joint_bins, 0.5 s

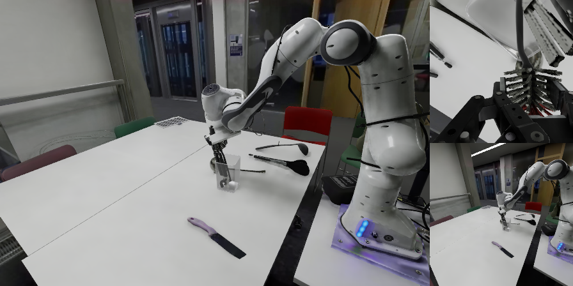R joints 9 16 -5 -116 -35 137 66, 638 -27 216, 20 -42 -89, 60 77 -22, 52. Camera 90 750 657, 54 -73 -41, -81 -58 -5

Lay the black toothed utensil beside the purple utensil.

128 128 128 128 128 128 128 148
